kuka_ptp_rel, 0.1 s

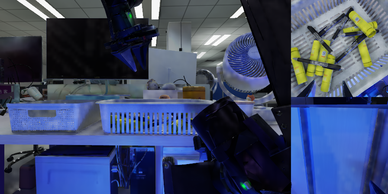R joints 46 128 22 66 38 -62, 297 -133 -80, 84 3 -53, 53 2 85, 88. L joints -35 114 110 -52 -1 1, 415 13 176, 43 -31 -85, -58 -81 1, 30. Camera -31 -9 103, 100 1 -2, 1 -100 0

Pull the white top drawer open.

R: PTP_REL {A1 -1.43, A2 0.36, A3 1.19, A4 -0.11, A5 -1.22, A6 -1.18}
L: PTP_REL {A1 -0.16, A2 1.08, A3 1.65, A4 -1.51, A5 -0.78, A6 -4.59}
L: GRIP(29.8)
